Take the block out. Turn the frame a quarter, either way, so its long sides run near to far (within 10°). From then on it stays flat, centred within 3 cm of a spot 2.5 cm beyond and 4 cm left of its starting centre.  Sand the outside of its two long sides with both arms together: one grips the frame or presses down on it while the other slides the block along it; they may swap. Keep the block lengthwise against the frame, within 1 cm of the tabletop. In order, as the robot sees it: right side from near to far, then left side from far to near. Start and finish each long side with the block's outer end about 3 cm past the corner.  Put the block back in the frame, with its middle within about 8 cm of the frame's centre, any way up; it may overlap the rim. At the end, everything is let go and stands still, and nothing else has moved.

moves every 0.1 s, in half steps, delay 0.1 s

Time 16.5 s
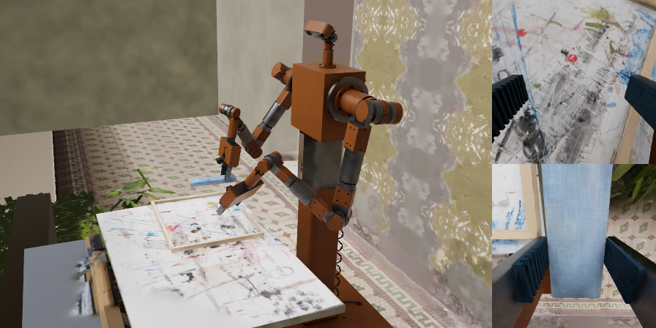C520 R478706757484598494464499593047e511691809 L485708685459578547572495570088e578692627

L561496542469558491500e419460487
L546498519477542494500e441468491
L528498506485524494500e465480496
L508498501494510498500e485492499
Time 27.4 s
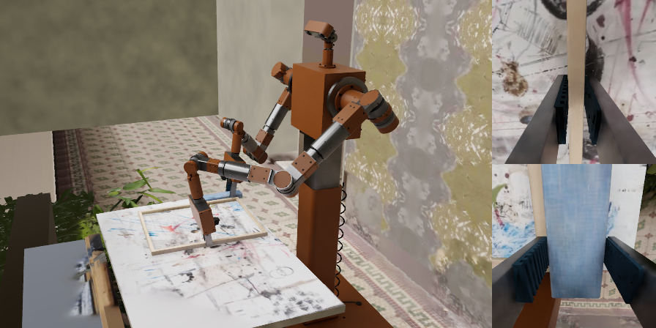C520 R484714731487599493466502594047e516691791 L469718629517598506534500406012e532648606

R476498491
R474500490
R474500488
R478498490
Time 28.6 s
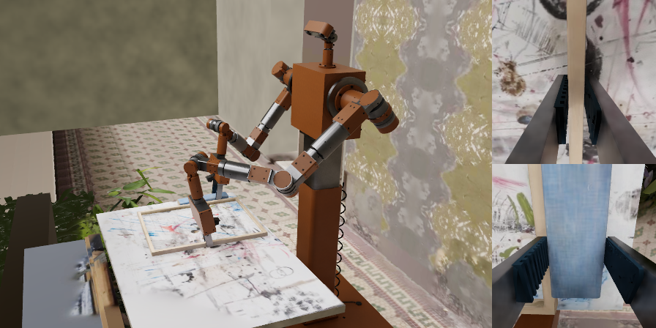C520 R469714725487599493465502594047e507686786 L470718629517598506535499406012e532648606

R474498490
R480498490
R478500490
R474500490
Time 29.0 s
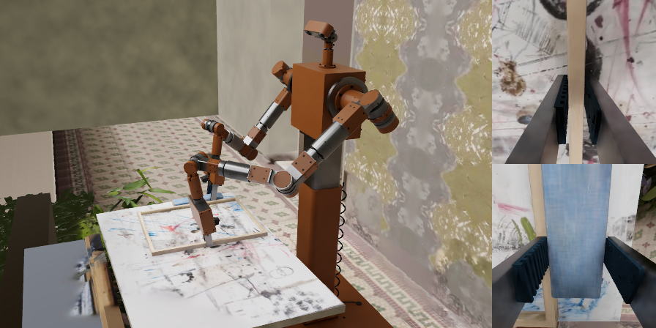C520 R464714723487599493465502593047e504684785 L470718629517598506535499406012e532648606

R474498490
R474498490
R476498491
R478500490
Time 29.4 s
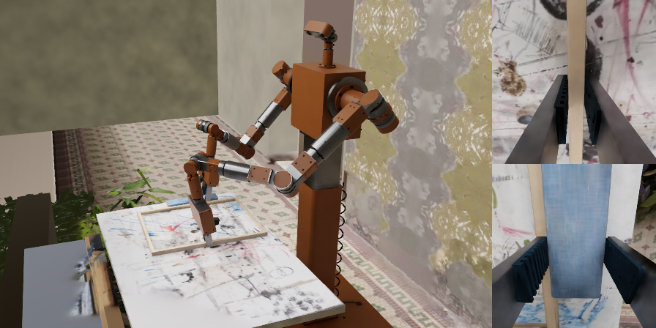C520 R458714721487599493464502593047e501682783 L470718629517598506535499406012e532648606

R476500489
R474498490
R474498490
R478498490
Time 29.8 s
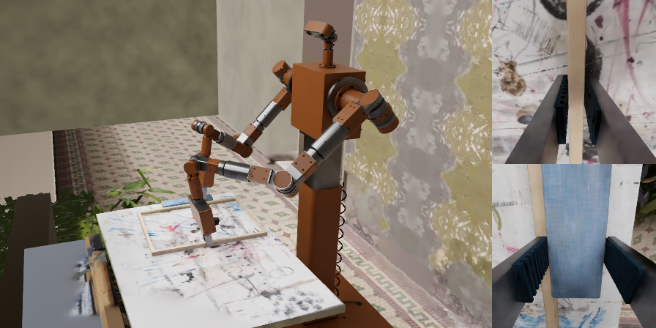C520 R453715719487599493464502593047e498680782 L470718629517598506535499406012e532648606

R477500492
R474500490
R474498490
R476498489
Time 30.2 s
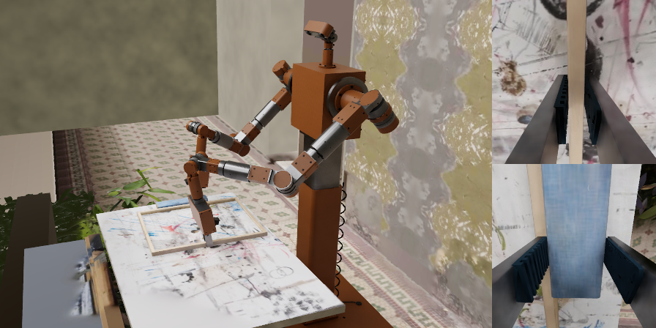C520 R448715717487599493464502593047e495678780 L470718629517598506535499406012e532648606

R478500490
R477498492
R476498491
R472498490
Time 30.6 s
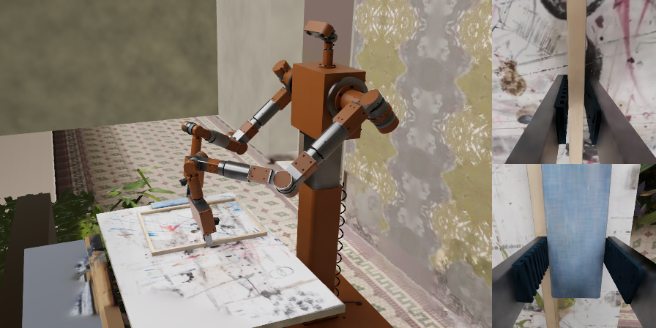C520 R443715715487599493465502593047e493675778 L470718629517598506536499407012e532648606

R474498490
R478498490
R477500492
R476500491
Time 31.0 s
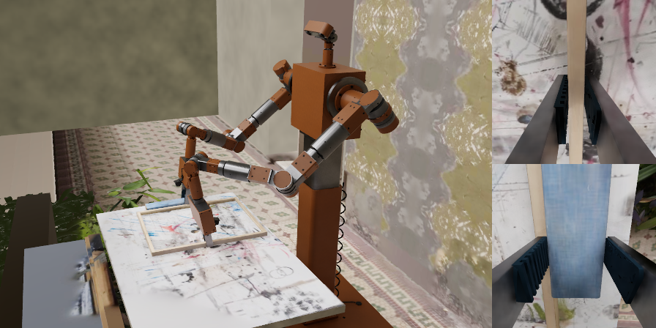C520 R437715714487599493465502593047e490672776 L469718629517598506536499407012e532648606

R474498490
R476498489
R478498490
R479500492
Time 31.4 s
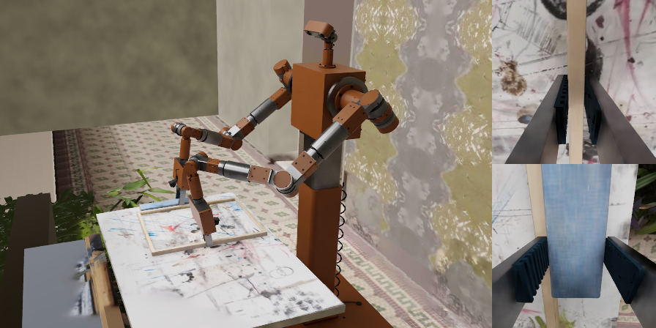C520 R432715712487599493465502594047e487668774 L469718629517598506536500407012e532648606

R483500494
R485498494
R485498494
R484498496
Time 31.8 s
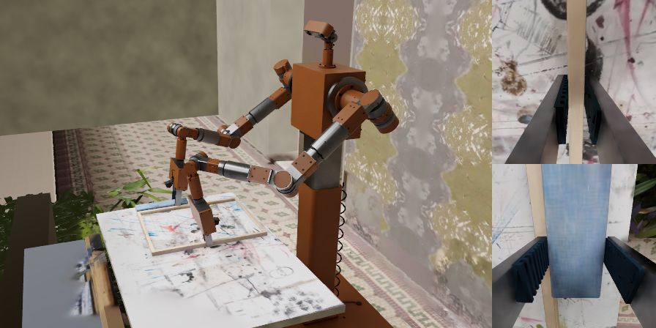C520 R428715710487599493465502594047e485666773 L469718629517598506536500407012e532648606

R487500495
R489500496e503494486
R491498497e503494486
R493500495
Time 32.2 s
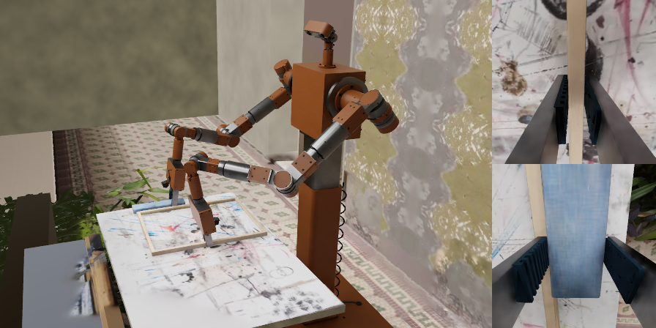C520 R426714709487599493466502594047e484664771 L469718629517598506535500406012e532648606

R494502498
R492500497
R491498497
R491498497
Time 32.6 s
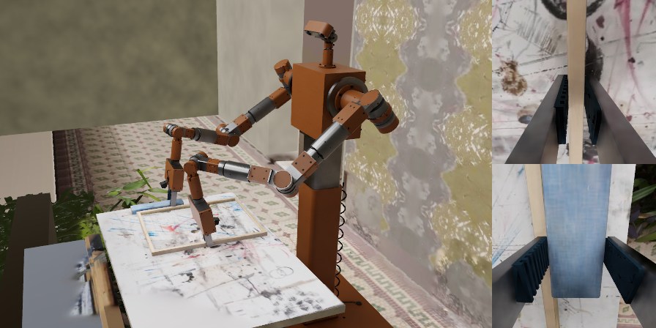C520 R424715709487599493466502594047e484663770 L469718629517598506535500406012e532648606

R491500497
R492500497
R492498497
R491498497e505494487
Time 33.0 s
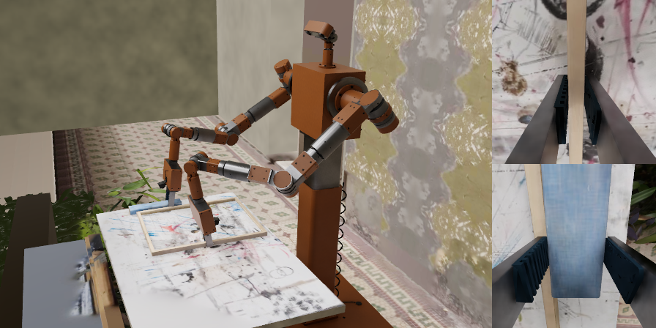C520 R422715708487599493466502594047e483661769 L469718629517598506535500406012e532648606

R491500497e506494485
R498500495
hold
hold
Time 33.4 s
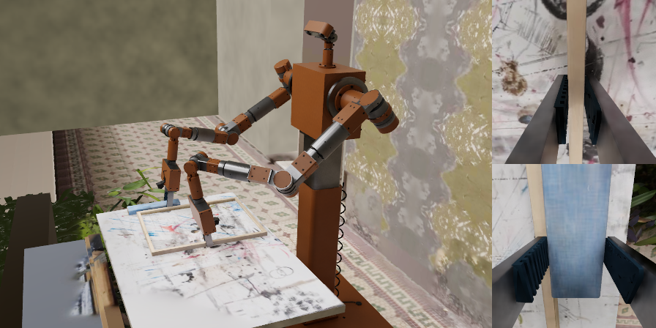C520 R421715707487599493465502594047e483660767 L469718629517598506535500406012e532648606

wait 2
R497494508
R494486515
R494478511 L500500500502502501520
R497474501 L500500500502500501520
R498478499 L500500500500500500516
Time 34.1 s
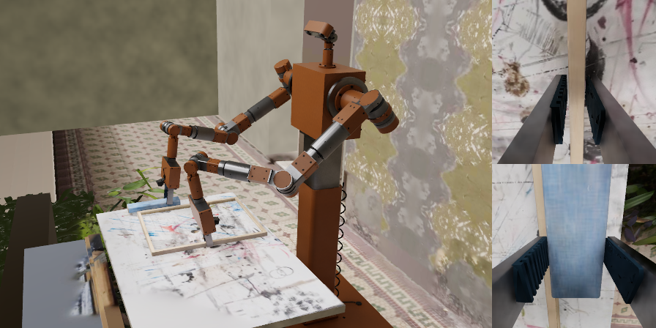C520 R421711708487599492464503593047e483660767 L469718630517598507534500406022e532648606

R510490491500488500490 L500490500500500500540
R518498485500474500490 L500480500500500500538
R518500485499476502490 L500482500499500502528
R518500487499478502490e514508490 L500482500499486502516
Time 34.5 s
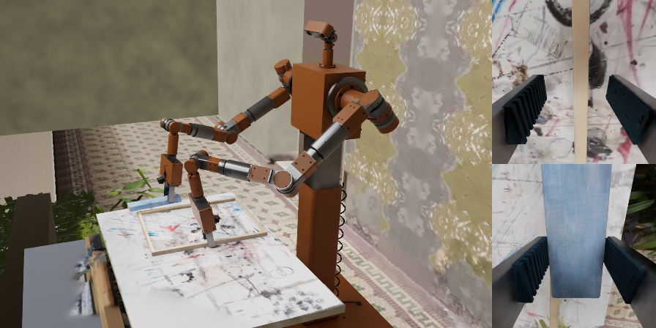C520 R422708706488599490455503589047e482659767 L470716631517598507534501406060e532648606

R519498484500472500490e513506488 L499480502500474500500
R521502484500478500490 L499484502500478500500
R518500485499478502490 L498486506500478500500
R521500484500472500490 L496484511500472500500
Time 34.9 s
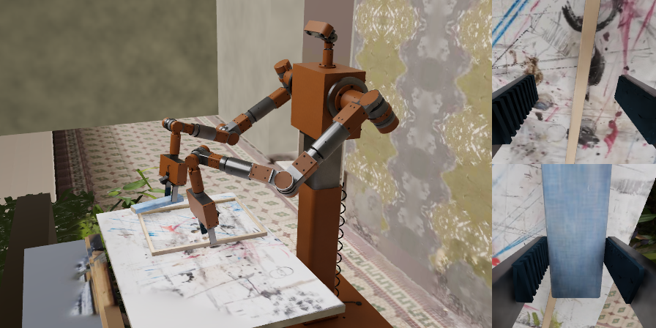C520 R425708704489599488440503580047e484660766 L469712631515598509548501412069e533648605

R518500487502476501490 L498484512500476500500
R518500487501478503490 L498486510500478500500
R521500482499474502490 L497486514500474500500
R518500485500476500490 L497488514500478500500
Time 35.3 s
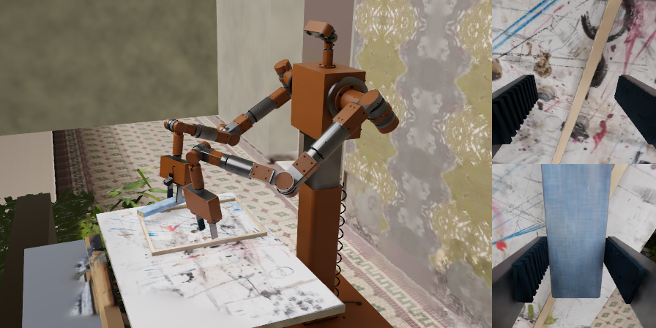C520 R429708700490599486425502567047e485661765 L469708633513598511565500424069e533649605

R518500487500476500490 L497490514500476500500
R519500484500474500490 L496488516500472500500
R518500485500478500490e511502487 L497488514500478500500
R518498485499476502490e513504488 L497490514500478500500
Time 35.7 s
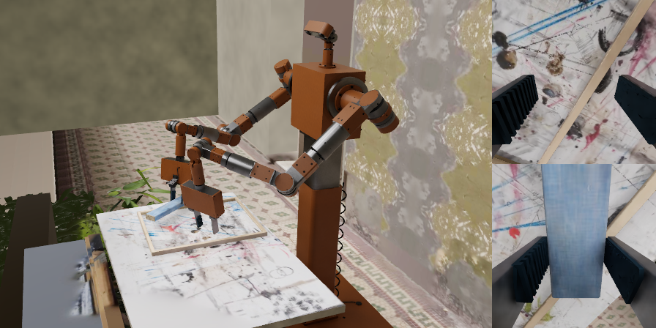C520 R433708697493599485414502551047e486661765 L468706636511598513578500437069e533651607

R520498482499472502490 L496490518500472500500
R518500485500478500490 L496492516502476501500
R518500487500478500490 L498492516502478501500
R521500484499472502490 L497494520500474500500
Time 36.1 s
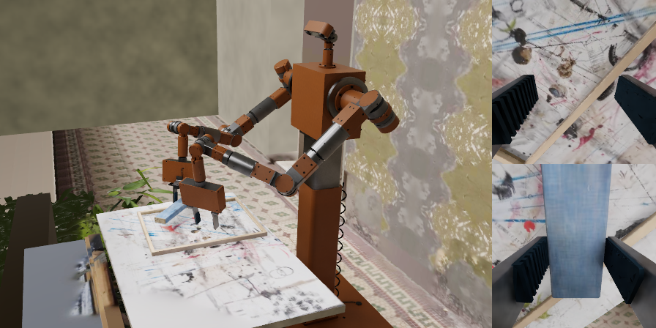C520 R438708694496599483406502534047e487661763 L467704639508598516588500453069e533652609

R518500487499476502490 L496496518500478500500
R518500487500478500490 L496496518501476498500
R521500484502474501490 L496496522500472500500
R518500485502476501490 L497498518500478500500
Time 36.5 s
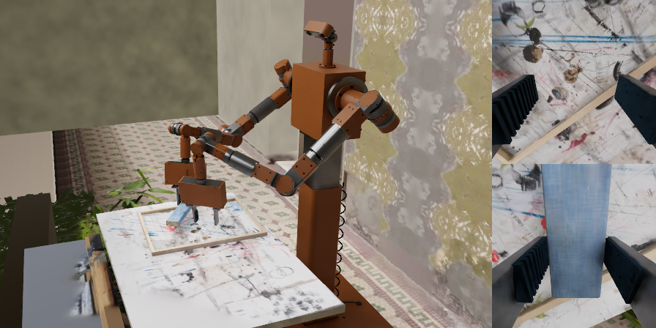C520 R442709691499599483401501516047e488661762 L466703643505598517596500471069e534654612

R516498485500476500490 L497500518500478500500
R518500485499476502490e512500485 L495500519500474500500
R518500487499478502490e514502484 L497500518500478500500
R518500485500478500490 L498500516500480500500
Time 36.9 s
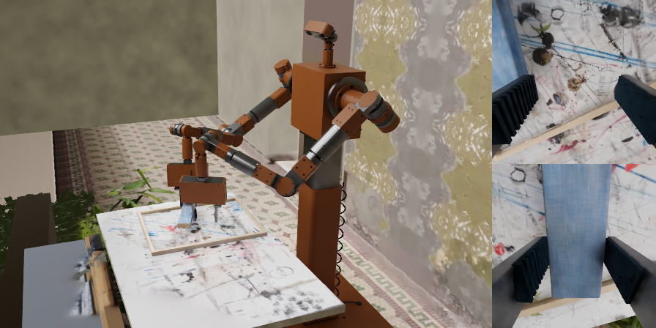C520 R445708687500599484400500497047e488660759 L465702647502599517599500489069e534657616

R516500487500480500490 L496502516500480500500
R514500490500482500490 L497502514500482500500
R512500492500484500490 L498500512502484501500
R508500495500490500490 L499500508502490501500
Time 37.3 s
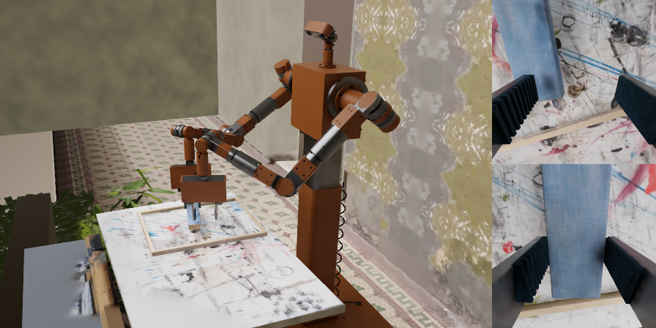C520 R449709685504599483402501482047e489660758 L465703650499599517600500504069e535658619

R507500494500492500490 L499502508501492498500
R509500493500488500490 L498500510500488500500
R509498493499488502490e510500489 L498500510500488500500
R507500494499490502490e513500488 L499502508500490500500
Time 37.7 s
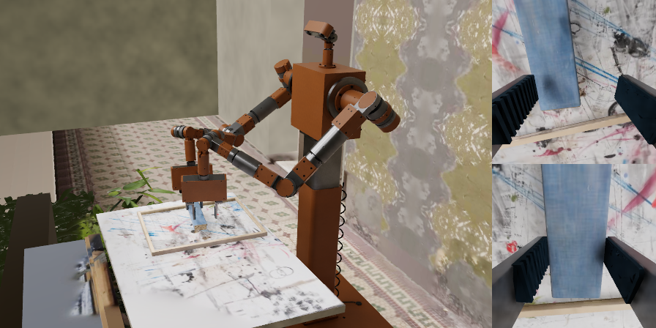C520 R451709684504599484403500474047e490659757 L464702652498598517599500512069e535660620

R511502493500490500490 L499500508500492500500
R508500495500492500490 L500502506501492498500
R506500496500492500490 L498500506500490500500
R503500497500494500490 L499500504500494500500
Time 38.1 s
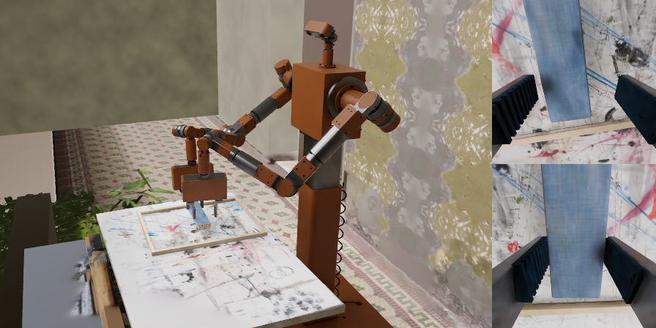C520 R452708682505599484405499468048e491659755 L464703654497598517598500519069e535660622

L500502506500494500500
L499500508500490500500
L499500508500488500500
L497500508500488500500
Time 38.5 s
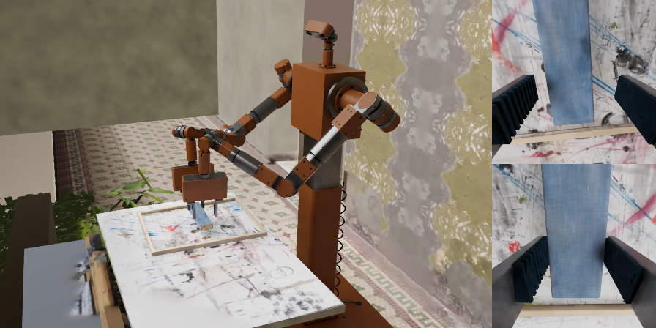C520 R453708682505599484406499466048e491659755 L463703655496598517597500525069e536661624

Re510500491 L498502510500488500500
Re512500490 L498502510500488500500
L500500506500492500500
hold
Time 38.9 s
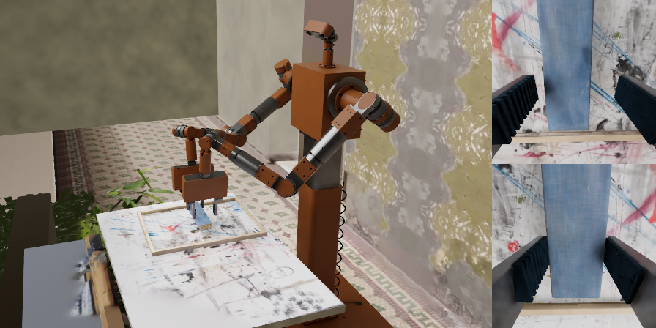C520 R452708682505599484406499466048e492659754 L463703657494599516594500534069e536662626

hold
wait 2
L494502493
L486504486
L491512490
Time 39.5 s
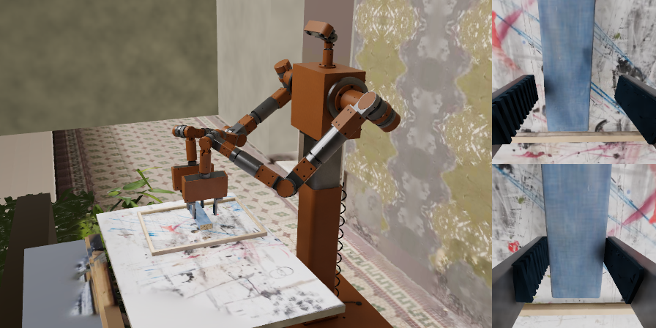C520 R452708682505599484406499466048e492659754 L463703656495599516594500535069e536662626

L497520497
L500518500
L502512501
L500506500500502500460
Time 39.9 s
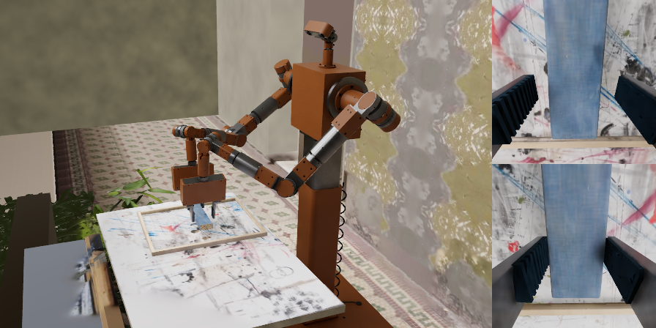C520 R452708682505599484406499466048e492659754 L462706656494598517594500535069e536662626

L501502498500502500460
L501500498500500500460
L500500500500500500460
L500500500500500500460
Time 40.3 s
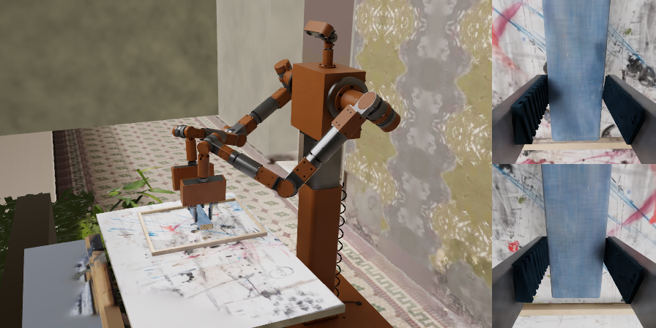C520 R452708682505599484406499466048e492659754 L462706655494598517594500534047e536662626

L500500500500500500460
L500500500500500500460
R502500501500500500518
R500500500500500500518
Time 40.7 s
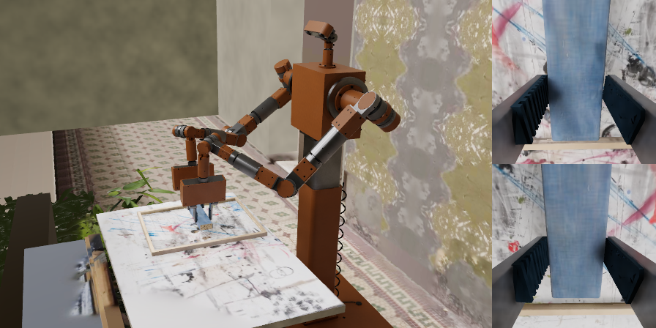C520 R452708682505599484406499466048e492659754 L462707655494598517594500534047e536662626

R500500500500500500516
hold
hold
hold
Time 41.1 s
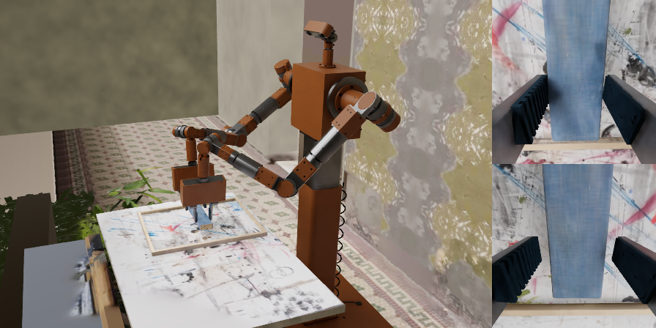C520 R452708682505599484406499466065e492659753 L462707655494598517594500534047e536662626

hold
R500488500 L503500492
R500476500 L505500487
R501474498e505490487 L506502485
R495484507500514500500e512502492 L499502480500486500490
R495492513500526500500 L496500475500472500490
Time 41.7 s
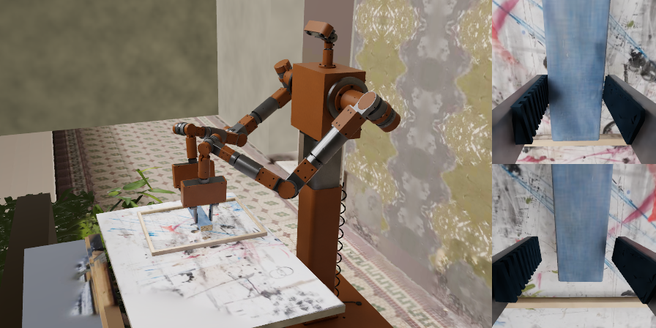C520 R453704682505599485405500468065e493658753 L462707653494598516593500536047e537663625

R496494511500520500500 L497500480500478500490
R498500512500522500500 L497502480500478500490
R494498517500530500500 L496502475500472500490
R495498513498522499500 L498502482501478498490
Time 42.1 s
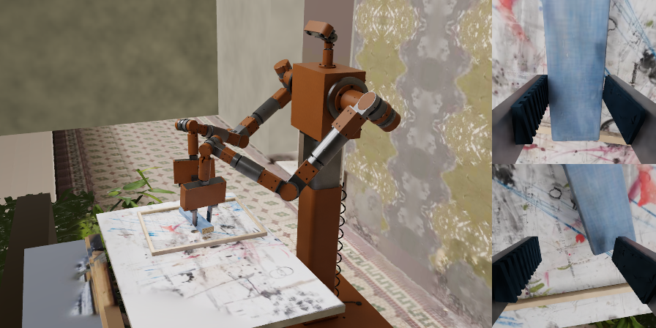C520 R452702684501599484401499485065e495660753 L461707648491598515585500553047e538665624

R495500513500522500500 L497500480501476498490
R494500517500528500500 L495500475500472500490
R495500513500522500500 L496500482500478500490
R493502512500522500500 L497500480500478500490
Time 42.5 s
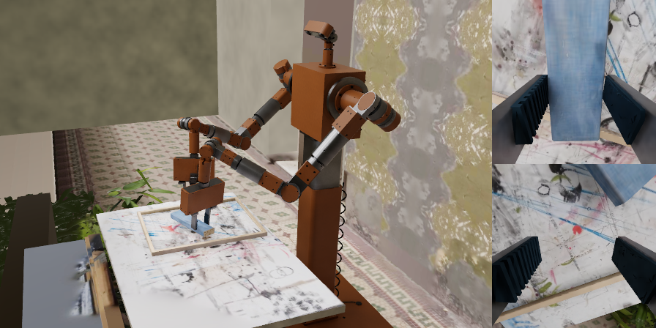C520 R451702687498599483400499504065e497663754 L460707643489599512573500568047e539666624

R492502516500528500500 L496502475500472500490
R495504513500522500500 L496502482500476500490
R496506511500522500500 L496500482500476500490
R494506515498528499500 L496500475500472500490
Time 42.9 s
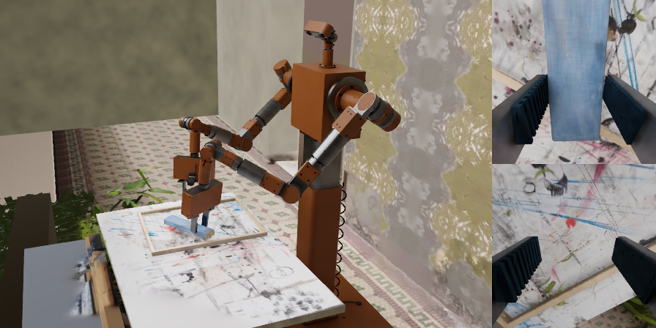C520 R449703690495599484402499522065e499665754 L459707638487599510559500581047e540666625

R495504513498522499500 L497502480502478501490
R496504511501522498500 L496502482502478501490
R493506514500528500500 L496500475500472500490
R494506511500522500500 L498500482500478500490
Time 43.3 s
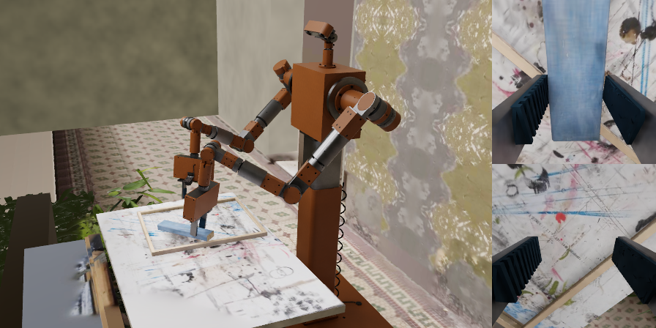C520 R448704693492599485409499541065e501667755 L459707633485599507542500591047e541667625

R495506513500522500500 L496500482500478500490
R493506514500528500500 L496500475500472500490e500498494
R496506511500522500500 L497500480500478500490e500498494
R496506511500520500500 L497502480500478500490
